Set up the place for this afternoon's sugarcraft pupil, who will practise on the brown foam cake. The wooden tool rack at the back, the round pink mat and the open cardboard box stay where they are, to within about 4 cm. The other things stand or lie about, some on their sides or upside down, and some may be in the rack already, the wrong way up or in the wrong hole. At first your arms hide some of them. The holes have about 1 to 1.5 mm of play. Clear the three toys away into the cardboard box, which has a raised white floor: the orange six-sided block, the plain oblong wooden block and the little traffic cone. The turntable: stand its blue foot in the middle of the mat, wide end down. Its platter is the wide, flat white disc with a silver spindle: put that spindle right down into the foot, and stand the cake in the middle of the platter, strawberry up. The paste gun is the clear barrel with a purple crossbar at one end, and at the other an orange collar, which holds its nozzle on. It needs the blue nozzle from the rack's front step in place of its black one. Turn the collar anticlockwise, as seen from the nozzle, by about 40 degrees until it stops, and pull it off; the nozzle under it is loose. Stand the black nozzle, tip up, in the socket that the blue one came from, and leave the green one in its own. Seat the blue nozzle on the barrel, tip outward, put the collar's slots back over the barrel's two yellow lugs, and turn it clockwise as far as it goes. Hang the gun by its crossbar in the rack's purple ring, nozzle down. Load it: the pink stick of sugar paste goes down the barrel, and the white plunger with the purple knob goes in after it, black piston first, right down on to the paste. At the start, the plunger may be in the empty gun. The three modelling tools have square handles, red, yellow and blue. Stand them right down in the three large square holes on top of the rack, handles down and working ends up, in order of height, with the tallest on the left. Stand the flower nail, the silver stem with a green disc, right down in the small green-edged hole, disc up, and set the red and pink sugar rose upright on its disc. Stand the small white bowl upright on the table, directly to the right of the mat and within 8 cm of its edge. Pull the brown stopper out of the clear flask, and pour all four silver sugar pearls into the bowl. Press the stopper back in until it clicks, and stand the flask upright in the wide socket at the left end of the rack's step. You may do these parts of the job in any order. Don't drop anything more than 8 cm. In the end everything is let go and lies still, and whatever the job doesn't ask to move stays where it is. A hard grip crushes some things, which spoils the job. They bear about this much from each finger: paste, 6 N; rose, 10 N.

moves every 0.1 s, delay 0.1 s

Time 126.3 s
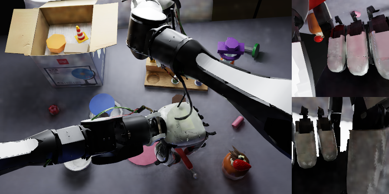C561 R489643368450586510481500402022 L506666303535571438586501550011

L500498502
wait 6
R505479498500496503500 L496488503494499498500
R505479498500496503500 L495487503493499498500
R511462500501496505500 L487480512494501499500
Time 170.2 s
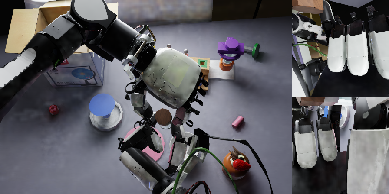C561 R497645316525551582596500470026 L496635313478570432595501470039

L500500499500500499484
L500500500500500500493
L500500500500500500493
L500500500500500500493
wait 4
L500496499
L499492499
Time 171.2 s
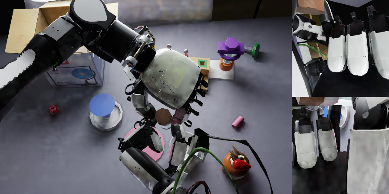C561 R497645316525551582596500470026 L496635313479570432596500470029

L499491499
L499491499
L499491498
R501502500 L499489497
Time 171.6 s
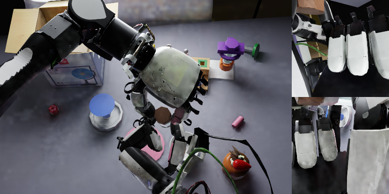C561 R496643317525549584596501471026 L496633313479571433596501471029

R501502500 L499485496
L499483496
R498497500 L499489497
R499498500 L499496499
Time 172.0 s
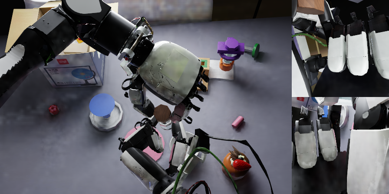C561 R497645316526551582595500470026 L496627312480570432596500471029

hold
hold
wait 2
L504492509499492500490
L508483518498484499490
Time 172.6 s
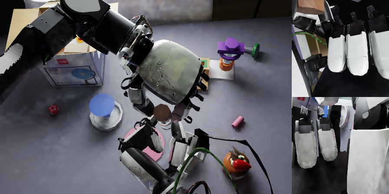C561 R497645316525551582596500470026 L496627311480570431596500472029

R500502499496505505500 L498483520499480498490
R500505498492510510500 L485488516499479498490
R497505497491511513500 L469496509499480498490
R493503496492510514500 L463500504499481498490
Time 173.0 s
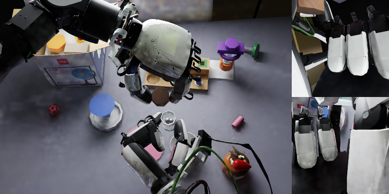C561 R499647316529558576592505461026 L494621318499568427600498497029

R494502497494506509500 L473501501498487499490
R496502497495506508500 L473502500498488499490
R498504497493509510500 L471502500499486499490
R497502498494508508500 L473501499499488499490
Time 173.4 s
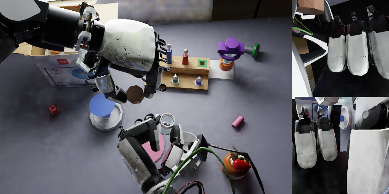C561 R498648315528569567586513450026 L482622319515566427598497517029

R495502498494508509500 L468501502498485499490
R496504497493509512500 L468500503498483499490
R497502498495507508500 L478500501499488500490
R497502498494507508500 L489500501500495500490
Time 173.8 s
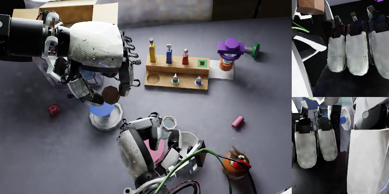C561 R497650314526578557577519439026 L471622320530564429593497536029

R496504498492510512500
R497503498491512513500 L504499499
R496503498491512513500 L502499500
R496502499492511513500 L502500500
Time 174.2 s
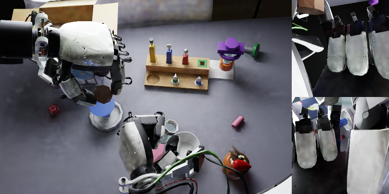C561 R497653313521588543564522426026 L469622320532564430592497539029

R496503499492511513500
R497503499492512513500
R498503499491512513500
R498503499491512513500
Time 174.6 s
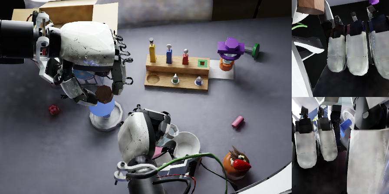C561 R497655312509595529546522414026 L469622320532564430592497539029

R498502500492512513500
R499502501492512512500
R500503501492512513500
R500503502492512513500
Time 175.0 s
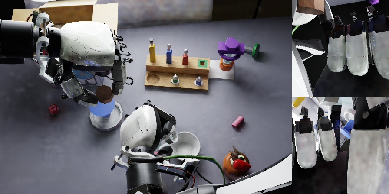C561 R495658310495599516528517405026 L469622320532564430592497539029

R501503502491512512500
R501503502491512513500
R501503503492513513500
R502504502491513512500
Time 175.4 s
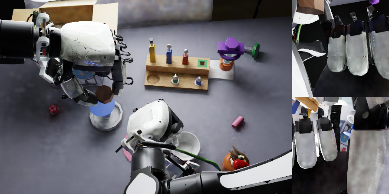C561 R495660309479598506508507401026 L469622320532564430592497539029

R501504502491512512500
R501501503495507508500
R502499504499502503500
R501499503
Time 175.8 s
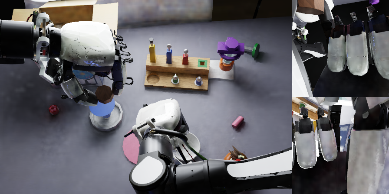C561 R496662309467594500495498400026 L469622320532564430592497539029

hold
hold
hold
R498499501500500506500
R498498501500500511500
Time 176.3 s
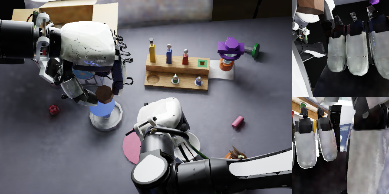C561 R496661309465594500495498400026 L469622320532564430592497539029

R502498501500500512500
R505499500500500512500
R507500499500500513500
R507500499499500513500
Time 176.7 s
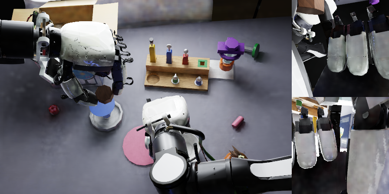C561 R494660310448585502495499400026 L469622320532564430592497539029

R508501498499500512500
R507501499500500511500
R507501498499499508500
R506502498499499506500
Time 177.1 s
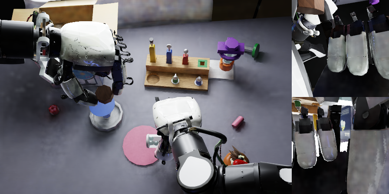C561 R495660310433574502495499400026 L469622320532564430592497539029

R505501499500500506500
R504501499499500505500
R504502498499500505500
R503500499500500506500
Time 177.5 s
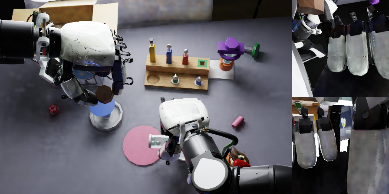C561 R496659310427568502495499400026 L469622320532564430592497539029

R504501498500500506500
R504502498499500506500
R505502498499500505500
R505502499499500505500
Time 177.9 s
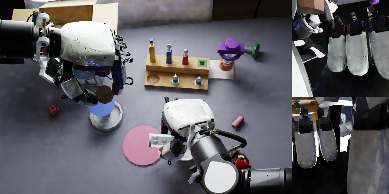C561 R496659310421561503495499400026 L469622320532564430592497539029

R504501499500500506500
R504501499500500506500
R505502499499500505500
R506502499499500505500
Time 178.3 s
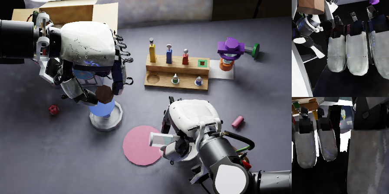C561 R496658310415553503496499400026 L469622320532564430592497539029

R505501500500500505500
R506501500500500505500
R505501500499500505500
R506502500499500506500
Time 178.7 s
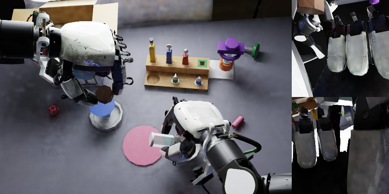C561 R497658310411545503497499400026 L469622320532564430592497539029

R506501501500501509500
R508502500500501511500
R510503500500501511500
R511504501499501510500
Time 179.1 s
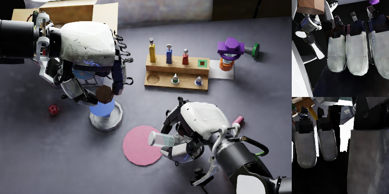C561 R497656309404529502498499400026 L469622320532564430592497539029

R509504502500501505500
R507505502
R503502501
hold
